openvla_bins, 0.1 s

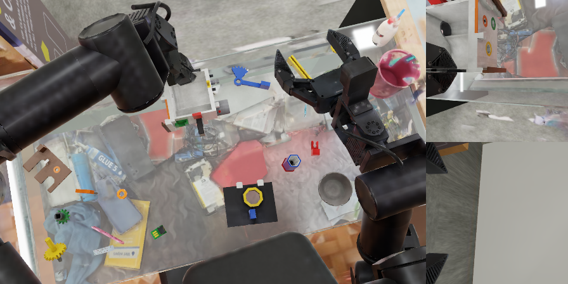R 168 -202 825, -36 -81 47, 93 -37 8, 103. L -53 -142 893, 32 12 94, -19 -96 19, 4. Camera 961, 0 -20 -98

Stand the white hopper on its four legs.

128 128 128 128 128 128 255 127 128 129 126 125 130 0
